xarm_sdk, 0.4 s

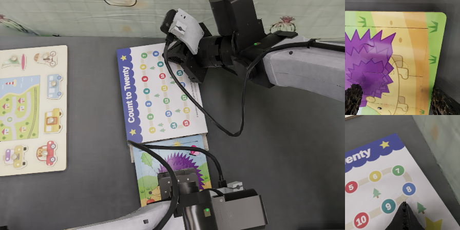R 386 29 46, 24 76 -60, 94 -34 -6, 0. L 98 11 22, 23 5 -97, -96 -14 -24, 69. Camera 80 24 620, 29 -1 -96, -1 -100 0
right.set_servo_cartesian([385.8, 29.5, 46.3, -174.5, -52.7, 65.7])
right.set_gripper_position(0)
left.set_servo_cartesian([98.5, 11.1, 21.7, -166.1, 0.8, -81.4])
left.set_gripper_position(621)

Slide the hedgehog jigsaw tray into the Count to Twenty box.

right.set_servo_cartesian([378.2, 18.8, 19.5, -170.7, -48.6, 62.4])
left.set_servo_cartesian([129.6, 13.3, 25.0, -166.0, -0.8, -80.9])
left.set_gripper_position(628)
